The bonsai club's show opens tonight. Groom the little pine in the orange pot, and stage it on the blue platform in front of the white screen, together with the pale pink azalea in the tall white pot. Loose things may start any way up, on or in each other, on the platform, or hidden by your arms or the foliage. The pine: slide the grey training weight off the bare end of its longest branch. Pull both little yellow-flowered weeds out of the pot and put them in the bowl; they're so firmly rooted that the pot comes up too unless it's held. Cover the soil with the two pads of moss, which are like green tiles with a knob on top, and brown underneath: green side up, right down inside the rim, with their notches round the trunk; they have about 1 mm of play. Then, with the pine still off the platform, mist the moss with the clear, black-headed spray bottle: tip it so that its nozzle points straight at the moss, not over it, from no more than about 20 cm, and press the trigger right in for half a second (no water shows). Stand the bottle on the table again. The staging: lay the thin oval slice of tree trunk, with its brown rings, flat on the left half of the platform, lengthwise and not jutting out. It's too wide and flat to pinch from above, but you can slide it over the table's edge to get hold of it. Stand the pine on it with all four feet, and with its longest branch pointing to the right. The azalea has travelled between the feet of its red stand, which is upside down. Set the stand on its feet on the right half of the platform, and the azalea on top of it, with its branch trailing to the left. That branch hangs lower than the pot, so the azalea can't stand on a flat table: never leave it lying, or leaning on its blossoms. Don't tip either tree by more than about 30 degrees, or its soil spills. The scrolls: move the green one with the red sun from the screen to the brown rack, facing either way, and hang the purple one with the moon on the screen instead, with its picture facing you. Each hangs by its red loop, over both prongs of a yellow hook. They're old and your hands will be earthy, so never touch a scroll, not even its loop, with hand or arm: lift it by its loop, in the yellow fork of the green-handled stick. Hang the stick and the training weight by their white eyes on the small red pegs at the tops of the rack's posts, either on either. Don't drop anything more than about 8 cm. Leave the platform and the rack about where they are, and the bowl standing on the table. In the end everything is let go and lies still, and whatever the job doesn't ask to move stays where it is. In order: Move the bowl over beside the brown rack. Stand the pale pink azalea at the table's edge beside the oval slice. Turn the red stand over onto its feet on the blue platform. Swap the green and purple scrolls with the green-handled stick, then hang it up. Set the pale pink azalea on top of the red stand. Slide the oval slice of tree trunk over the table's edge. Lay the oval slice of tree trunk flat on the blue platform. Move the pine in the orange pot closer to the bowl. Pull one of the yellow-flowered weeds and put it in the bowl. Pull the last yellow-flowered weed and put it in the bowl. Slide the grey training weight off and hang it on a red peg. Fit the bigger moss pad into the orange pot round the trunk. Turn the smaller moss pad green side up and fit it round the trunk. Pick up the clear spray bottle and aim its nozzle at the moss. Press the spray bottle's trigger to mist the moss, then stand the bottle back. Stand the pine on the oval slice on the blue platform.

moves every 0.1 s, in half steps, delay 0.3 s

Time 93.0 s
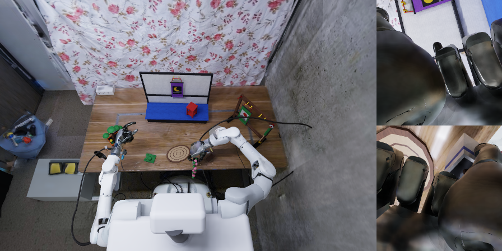C561 R517824364506595470596487476036e601753321 L420781399587477544471547583071e399782252

R482420608503550499490
R480426611503550499490
R476426611503548502490
R481430614503548502490
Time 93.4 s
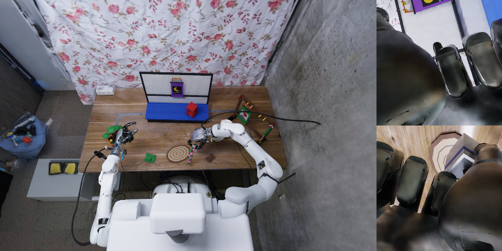C561 R516808382496595470581486443036e605747320 L420781399587477544471547583071e399782252

R484432616502550501490
R485438619502550501490
R486442620502550501490
R490456622502548501490
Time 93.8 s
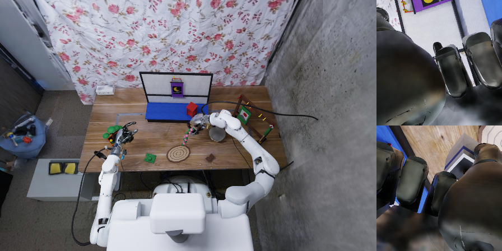C561 R512797402487595473559486421036e601746324 L420781399587477544471547583071e399782252

R492466626502548501490
R496484624500548500490
R498496620500546500490
R501506594500536500490
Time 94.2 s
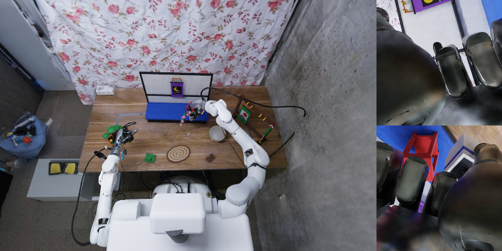C561 R510787430477595481522486404036e588745336 L420781399587477544471547583072e399782252

R504508567500526500490
R506504535500514500490
R503498514
R501494506
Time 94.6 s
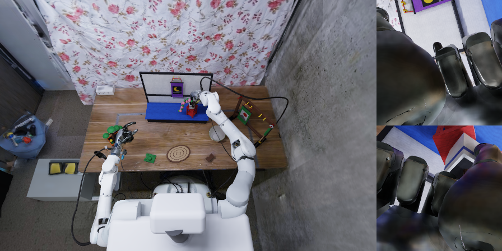C561 R510787451472595488494486401036e573741345 L420781399587477544471547583072e399782252

R499492504
R501492503
R501492503
R501494503
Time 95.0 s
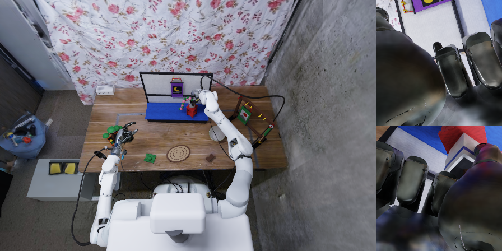C561 R510789453472595489490485402036e570741346 L420781399587477544471547583072e399782252

R501496503
hold
hold
hold
R500510500
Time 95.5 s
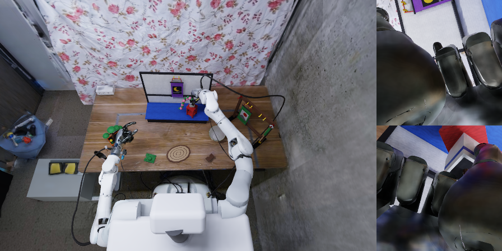C561 R510788454472595489490486401036e570740347 L420781399587477544471547583072e399782252

R500520500502498501490
R499526497
R503526495
R501514496
R501506498
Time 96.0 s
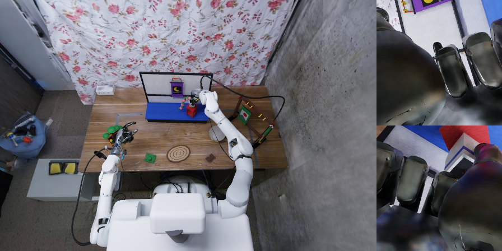C561 R510789454472595490491487401036e570741346 L420781399587477544471547583072e399782252

R501504498
R501504498
R499504497
R499504497
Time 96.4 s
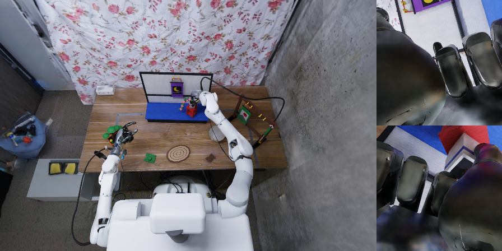C561 R510791454472595490491487401036e570742346 L420781399587477544471547583072e399782252

R501504498
R501504498
R499504497
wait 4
R500502500500500500525
R500502500500500500525
R500502500500500500514
R501496503
R501494503
R501496503
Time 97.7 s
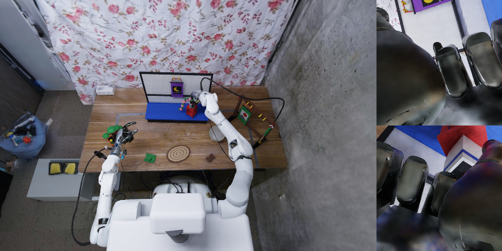C561 R510792454472595490491487401055e571743345 L420781399587477544471547583072e399782252

R501496503
R501496503
R501496503
R508476503
R512456503
R515442507
R513440509
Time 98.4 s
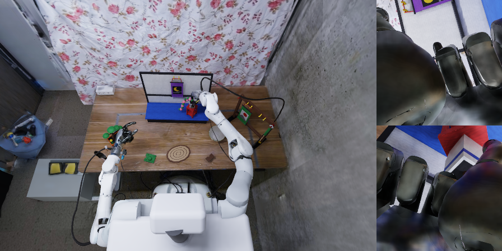C561 R511791454472595490491487401055e571742346 L420781399587477544471547583072e399782252

R507464504
R503486502
hold
R499504497
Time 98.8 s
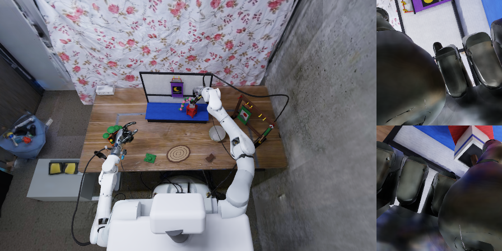C561 R513781455472595490491487401055e572738347 L420781399587477544471547583072e399782252

R499504497
R499504497
R499504497
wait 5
R500476500500500500513
R500452500500500500513
R491430477501494503507
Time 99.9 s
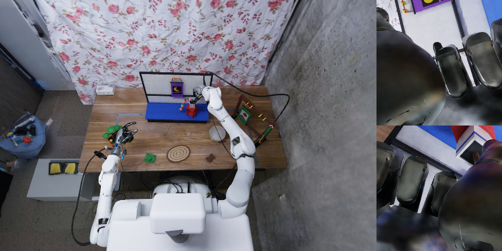C561 R514781455471595490491487401055e572738347 L420781399587477544471547583072e399782252

R482424450501490506500
R477452437500488507500
R473482432500486507500
R471538424497482505500e545528472
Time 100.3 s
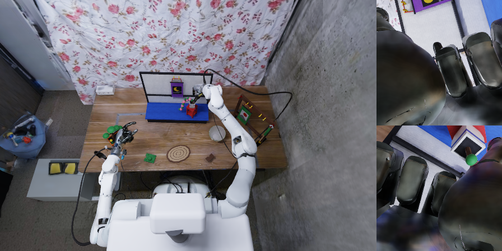C561 R513773451471595488494485401068e575735347 L420781399587477544471547583072e399782252

R469574423497480505500e545538465
R472606422493480503500
R467618422491478503500
R468618424489476502500
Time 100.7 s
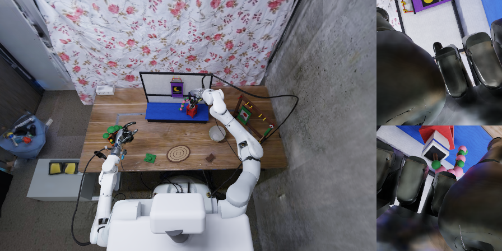C561 R507772437468593484506485401068e582739342 L420781399587477544471547583072e399782252

R469618427488476500500
R467616426487476498500
R466616423487476498500
R462612423485476497500
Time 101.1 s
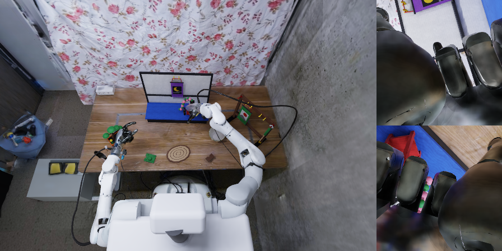C561 R500794421470592473522480405068e586749336 L420781399587477544471547583072e399782252

R461612420482476495500
R461602427483478494500
R463594433485480493500
R472570451489484495500
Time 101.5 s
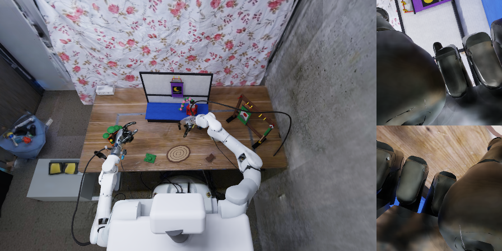C561 R494814408476589462536472411068e585755333 L420781399587477544471547583072e399782252

R482552465491488496500
R492524487495496497500
R496506499
R498496506
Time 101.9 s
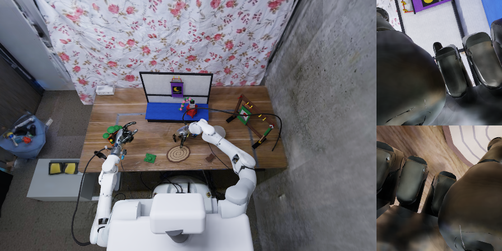C561 R487834393487585449548460422068e578760333 L420781399587477544471547583072e399782252

R500496507
R499498504
R499498504
R499498504
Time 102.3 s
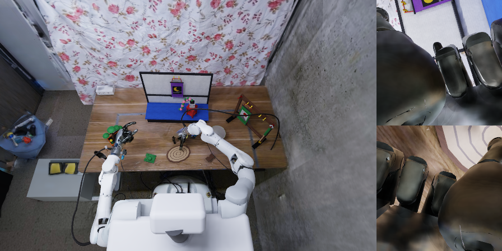C561 R486836392489584447549458423068e576760334 L420781399587477544471547583072e399782252

R498498503
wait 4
R502510501
R503520499
R503522492
R502518487
R504510483
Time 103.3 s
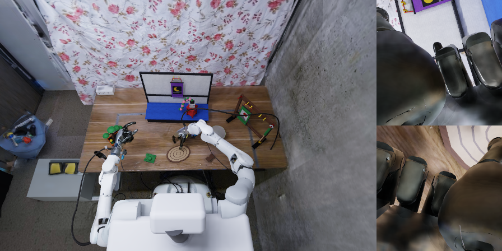C561 R486836393489585448548459423068e576760334 L420781399587477544471547583072e399782252

R506508480
R510508470
R513508465
R519506453
